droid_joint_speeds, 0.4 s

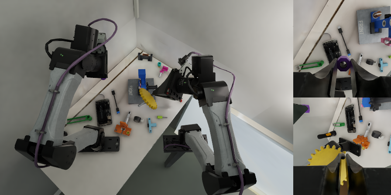R joints 6 42 56 -61 -41 38, 138 -60 256, 43 71 -55, -2 -60 -80, 8. L joints -14 62 78 -70 -3 -7, 225 154 259, 58 -9 -81, -11 -99 4, 23. Camera -192 -8 837, 47 -2 -88, -2 -100 1

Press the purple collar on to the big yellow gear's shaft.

[-0.02, 0.02, 0.01, 0.00, -0.01, -0.01, 1.00, 0.24, -0.01, 0.01, -0.08, 0.06, 0.11, 0.88]
